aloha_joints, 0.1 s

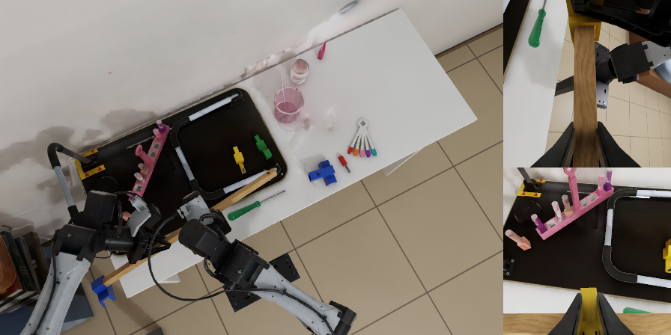R joints 31 43 54 -56 15 18, 214 -174 231, 71 12 -69, 13 -99 -3, 12. L joints -39 99 87 -65 52 23, 192 -76 209, -38 -69 -61, -79 -10 61, 16. Camera 15 -224 1249, 23 -12 -97, -45 -89 0
[-0.681, 1.732, 1.512, -1.127, 0.900, 0.410, 0.16, 0.536, 0.756, 0.935, -0.978, 0.263, 0.307, 0.12]

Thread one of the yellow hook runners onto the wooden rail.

[-0.680, 1.728, 1.507, -1.118, 0.907, 0.410, 0.00, 0.550, 0.766, 0.954, -0.987, 0.289, 0.319, 0.00]
